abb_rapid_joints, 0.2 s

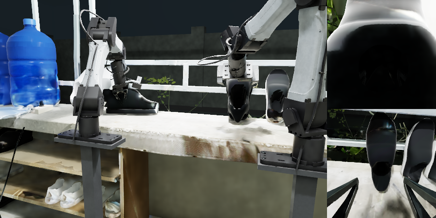R joints 38 87 55 -6 30 19, 381 -111 167, 84 2 -54, 5 -100 5, 98. L joints 19 128 107 -69 10 88, 418 409 56, 5 -17 -98, -94 -35 1, 69. Camera -623 -182 241, 92 35 -18, 35 -94 0
T_ROB_R: MoveAbsJ [37.7,87.1,54.5,-6.3,30.3,18.8], vmax, fine, tool0;
T_ROB_R: g_MoveTo 97.9;
T_ROB_L: MoveAbsJ [18.8,128.5,106.5,-68.8,10.3,88.2], vmax, fine, tool0;
T_ROB_L: g_MoveTo 69.3;

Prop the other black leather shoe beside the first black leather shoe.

T_ROB_R: g_MoveTo 98.2;
T_ROB_L: MoveAbsJ [18.9,128.0,111.3,-74.3,10.3,88.5], vmax, fine, tool0;
T_ROB_L: g_MoveTo 28.2;
